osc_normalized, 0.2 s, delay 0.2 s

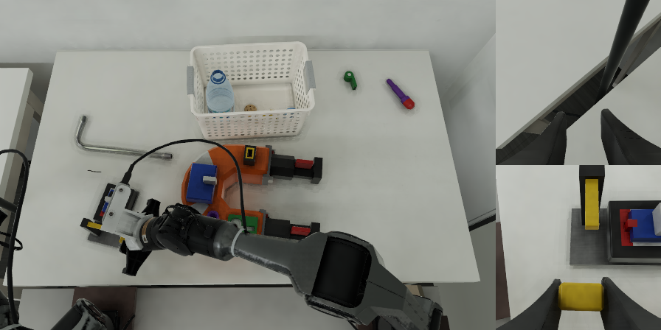R 170 233 69, 12 60 -79, 97 -25 -5, 27. L 157 478 178, 43 52 -74, 77 -64 0, 25. Camera 2 5 856, 39 -1 -92, -1 -100 1

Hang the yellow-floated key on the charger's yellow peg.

[0.000, -0.004, -0.003, 0.000, 0.000, 0.000, 0.71, 0.000, 0.000, 0.000, 0.000, 0.000, 0.000, 0.41]
